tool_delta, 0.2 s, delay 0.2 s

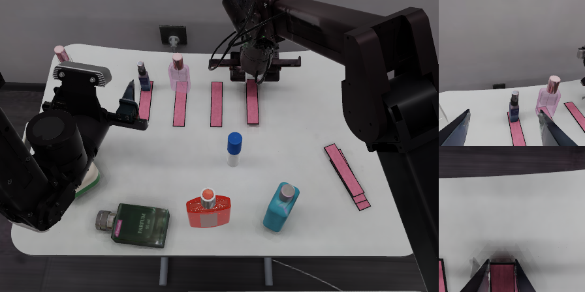R 72 672 498, 0 97 24, 100 0 -1, 23. L -178 555 402, 20 17 96, 98 -1 -21, 65. Camera 691, 1 89 45, 100 -1 0

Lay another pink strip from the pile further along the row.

R499501505500501501490 L500500500500500500501
